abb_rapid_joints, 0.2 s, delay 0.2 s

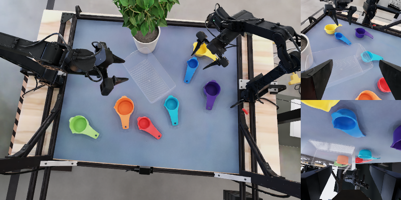R joints -54 92 54 -56 -52 -104, 120 -203 119, -50 61 -61, -70 -70 -12, 75. L joints -11 66 57 -27 -19 -22, -8 106 265, 18 -83 -53, -95 -29 13, 71. Camera -271 -5 973, 22 1 -98, 8 -100 1
T_ROB_R: MoveAbsJ [-53.8,92.3,54.4,-56.4,-52.2,-104.3], vmax, fine, tool0;
T_ROB_R: g_MoveTo 75.2;
T_ROB_L: MoveAbsJ [-10.9,66.3,57.5,-26.8,-19.3,-21.6], vmax, fine, tool0;
T_ROB_L: g_MoveTo 71.2;

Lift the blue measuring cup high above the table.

T_ROB_R: MoveAbsJ [-45.3,108.4,71.4,-67.0,-32.3,-118.0], vmax, fine, tool0;
T_ROB_L: MoveAbsJ [-11.9,91.9,95.7,-56.8,-19.1,-23.8], vmax, fine, tool0;
T_ROB_L: g_MoveTo 66.0;
